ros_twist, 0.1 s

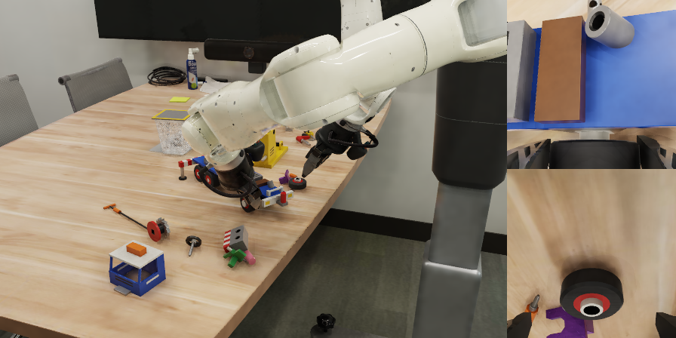R 329 -74 64, 50 -10 -86, 18 98 -1, 61. L 430 85 29, -10 -51 -85, -81 54 -22, 46. Camera 47 1043 529, 33 -86 -38, -93 -36 -1

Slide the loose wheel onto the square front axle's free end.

right_twist: {linear: {x: 0.004, y: -0.004, z: -0.011}, angular: {x: 0.00, y: 0.00, z: 0.00}}
right_gripper: {position: 0.062}
left_twist: {linear: {x: 0.000, y: 0.000, z: 0.000}, angular: {x: 0.00, y: 0.00, z: 0.00}}
left_gripper: {position: 0.034}
